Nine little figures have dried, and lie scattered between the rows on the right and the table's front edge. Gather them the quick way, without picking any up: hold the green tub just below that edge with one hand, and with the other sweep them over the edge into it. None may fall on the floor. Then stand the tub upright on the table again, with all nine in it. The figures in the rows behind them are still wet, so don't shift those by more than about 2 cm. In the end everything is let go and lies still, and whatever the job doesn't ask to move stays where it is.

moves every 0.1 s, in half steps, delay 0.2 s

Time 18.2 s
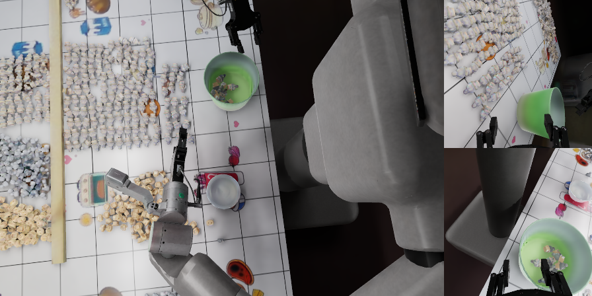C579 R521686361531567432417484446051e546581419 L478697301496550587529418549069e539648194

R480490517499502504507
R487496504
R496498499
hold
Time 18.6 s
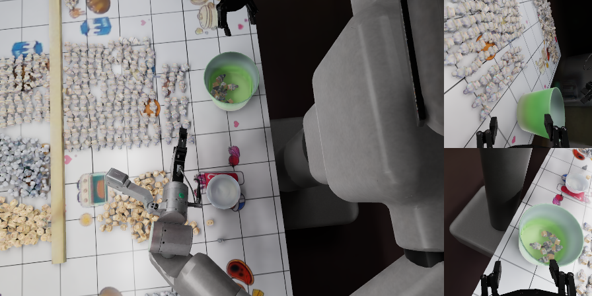C579 R516684369531568433417485447069e548580419 L478697301496550587529418549069e539648194

hold
hold
hold
hold
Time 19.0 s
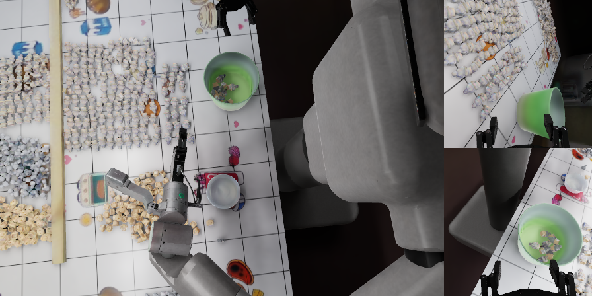C579 R516683369530568433417485447069e548580419 L478697301496550587529418549069e539648194

hold
hold
hold
hold
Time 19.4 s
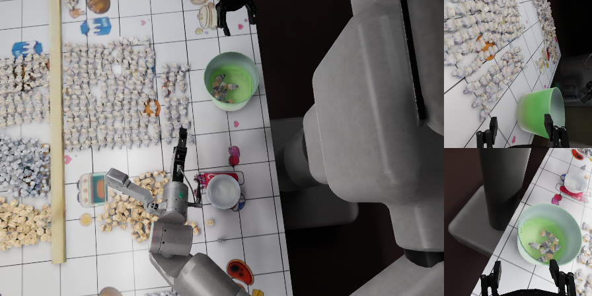C579 R516683369530568433417484447069e548580419 L478697301496550587529418549069e539648194

hold
hold
hold
hold
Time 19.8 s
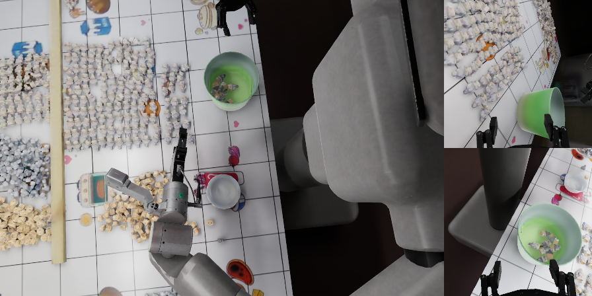C579 R516683369530568433417484447069e548580419 L478697301496550587529418549069e539648194

done
